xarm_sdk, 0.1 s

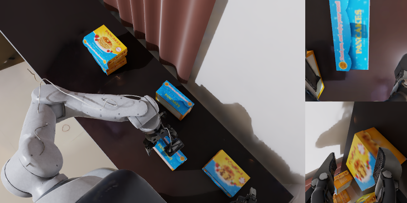R 456 -288 121, 74 21 -64, -60 -24 -77, 60. L 330 93 166, 0 -46 -89, -100 5 -2, 120. Camera 200 7 1344, 18 20 -96, 74 -67 0
right.set_servo_cartesian([455.7, -287.5, 120.9, -129.9, -3.0, -71.4])
right.set_gripper_position(423)
left.set_servo_cartesian([329.6, 92.7, 165.6, -178.5, -27.2, -93.3])
left.set_gripper_position(844)

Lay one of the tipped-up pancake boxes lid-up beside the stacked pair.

right.set_servo_cartesian([469.6, -287.2, 125.4, -132.9, -0.1, -72.3])
right.set_gripper_position(426)
left.set_servo_cartesian([331.3, 94.0, 165.9, -178.5, -27.2, -93.0])
left.set_gripper_position(850)
